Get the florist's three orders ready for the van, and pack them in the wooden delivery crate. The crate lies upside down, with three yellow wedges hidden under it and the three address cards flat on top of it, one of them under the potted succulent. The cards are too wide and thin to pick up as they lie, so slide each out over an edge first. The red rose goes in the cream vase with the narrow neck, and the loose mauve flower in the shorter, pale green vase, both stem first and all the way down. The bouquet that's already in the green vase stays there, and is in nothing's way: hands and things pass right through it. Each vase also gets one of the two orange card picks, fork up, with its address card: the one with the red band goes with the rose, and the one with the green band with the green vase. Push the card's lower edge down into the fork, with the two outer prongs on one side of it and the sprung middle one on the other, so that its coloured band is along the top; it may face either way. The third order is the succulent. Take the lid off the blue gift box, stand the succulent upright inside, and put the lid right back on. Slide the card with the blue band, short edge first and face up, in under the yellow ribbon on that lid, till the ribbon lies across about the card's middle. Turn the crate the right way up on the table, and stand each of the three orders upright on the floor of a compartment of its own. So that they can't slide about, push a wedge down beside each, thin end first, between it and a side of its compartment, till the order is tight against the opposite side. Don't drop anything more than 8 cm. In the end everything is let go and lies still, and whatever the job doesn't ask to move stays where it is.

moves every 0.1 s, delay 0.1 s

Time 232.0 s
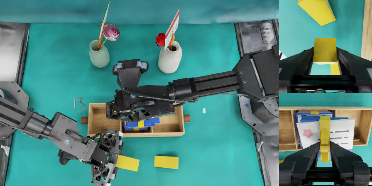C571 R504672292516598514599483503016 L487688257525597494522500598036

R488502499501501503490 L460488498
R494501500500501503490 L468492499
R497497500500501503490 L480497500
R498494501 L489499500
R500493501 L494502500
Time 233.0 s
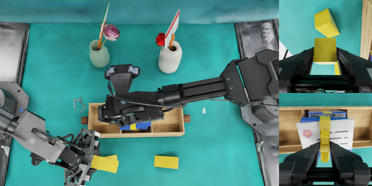C571 R500675292515598516599485502016 L473683256525597494522500597036

R500494501
R500494500
R500495501
R500497500
R500498499
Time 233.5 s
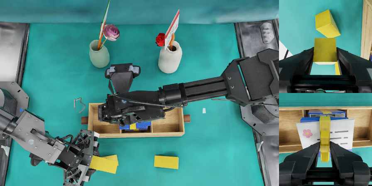C571 R500674292514598516599486502016 L473683256525597494523500597036

hold
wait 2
R500505501
R501509500
R500510500
R500509500501499500490
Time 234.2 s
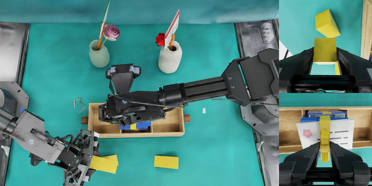C571 R500676292514598516599486501016 L473683256525597494523500597036

R500506500
R500504499
R504502502
R508502506
R507500508
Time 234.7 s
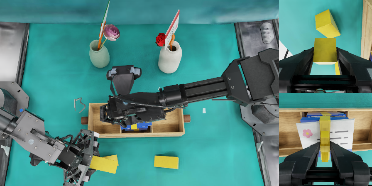C571 R501678292514598517599485502016 L473683256525597494523500597036

R506498508
R503499507
R501501506
R501503505497500501490
R501505506495500504490
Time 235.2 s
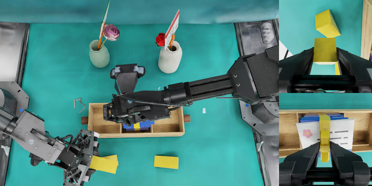C571 R503678293513598517599486502016 L473683256525597494523500597036

R501505506494500505490
R501506505494501505490
R500506503493500506490
R500506503493500506490
R500506503493500506490
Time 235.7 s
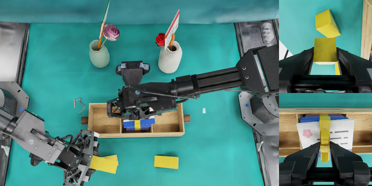C571 R503680294506600508600494503016 L473683256525597494523500597036

R500508502493500505490
R500506501496500503490
R499503501
R499503502
R499503502
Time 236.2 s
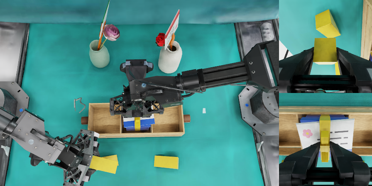C571 R504681295500600502600500502016 L473683256525597494523500597036

R499502502
R499503502
R499502501
R500502502
R500502501
hold
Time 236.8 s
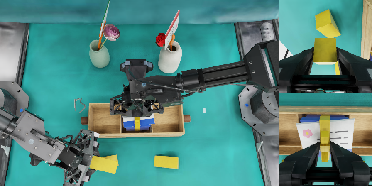C571 R503681295500600502600500503016 L473683256525597494523500597036

R500503501
R500502500
hold
hold
hold
R500502501
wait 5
R500501500500500500535 L504499503500484502490
R500500500500500500535 L508497506501468503490
R500482500500500500526 L513494507503459502490
R500463499500500501508 L515494506504458500490
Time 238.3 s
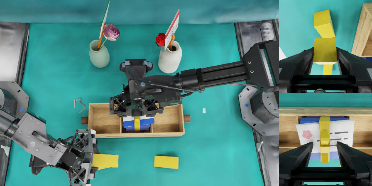C571 R504681295501600502600499503046 L474683258523597501496500600036

R505458505506502500500 L515494506505457497490
R510459512513504501500 L515493506505457495490
R518471521524506501500 L516493506505457492490
R524483526532507501500 L516493506506457489490
R531492527536506500500 L516492506506456486490
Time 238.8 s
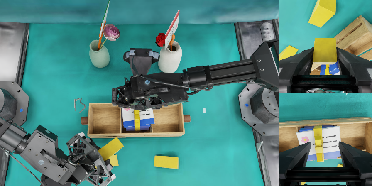C571 R508671302504598521600497495050 L479681262521595523431498572036

R532495530537504500500 L516492506507457484490
R532496532538501501500 L517491506507457481490
R530496532538499502500 L517491507507457479490
R530496531538495502500 L516491507507458476490
R530494532538492501500 L516490507508459473490
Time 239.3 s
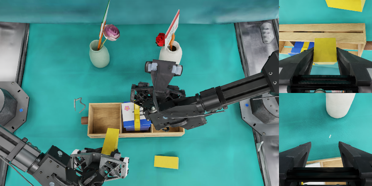C571 R521672317506571570599502489050 L485678266520586547402518509036

R530494532537488501500 L516490506508460470490
R530495531537485500500 L516489506508461468490
R528496530533483500500 L516489506508463466490
R525497530530481499500 L516489507508464464490
R517499526521485498500 L516488507508466461490
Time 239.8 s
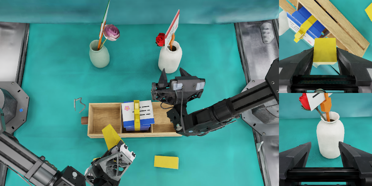C571 R533672332490526596599506509050 L490676269519569570434562457036

R511500522513490497500 L515488507509467460490
R506501518506495498500 L515488506509469458490
R503502513503498499500 L514487505509471457490
R502501506 L514487505508473456490
R504502503 L514487506508474454490
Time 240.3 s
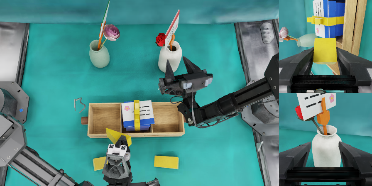C571 R535672340479512597598502521050 L495674272515548587509587451036

R504502501 L514486507509475453490
R504502500 L513486509509476452490
R504502500 L513486510509477452490
R504501500 L514486510508478452490
R503501500 L513487510508480454490
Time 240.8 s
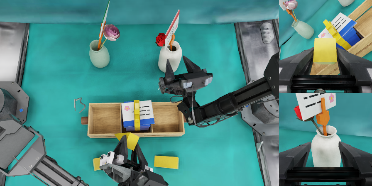C571 R535672340479512597598502521050 L499671274508528596579557477036

R502500500 L511489510508482455490
L508493509507486463490
L506496508506489470490
L504500508504493483490
L503500507502497492490
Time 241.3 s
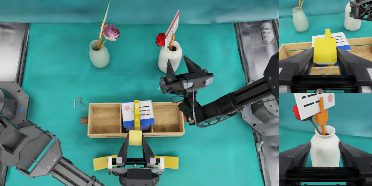C571 R536673340479511597598501521050 L502671276499516599600506500036

L502498505501499496490
L502496504
L501495504
L501494503
L501495504
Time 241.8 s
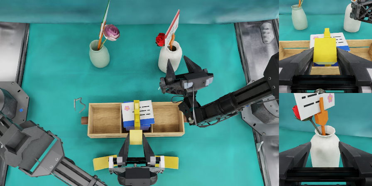C571 R536672340479511597598501521050 L503672277498516599600502501036

L501495504
L501495504
L500496502
L500496502
L500496500
L500497500
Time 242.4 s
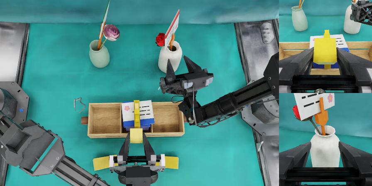C571 R536672340479511597598501521050 L503672278498515599600501502036

L500498499
L500498499
L500498499
L500498500
hold
hold
L500498500
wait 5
R498501510500500500520 L501508502
R496502520500500500520 L502515503501499501490
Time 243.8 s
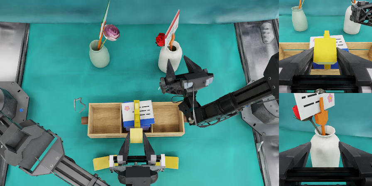C571 R536672340479511597598501521054 L503671278498515599600501502036

R496503527500500500512 L502520505
R497504528 L502525507
R496504523 L501526508
R497504519 L500526507
R497503514 L499526506
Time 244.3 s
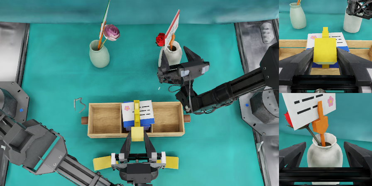C571 R534673350479511597598502521070 L504676280497515599600499503036

R496501510 L499525506
R497502506 L499524505
R497501503 L499522504
R498501502 L499518503
R498500501 L499515502
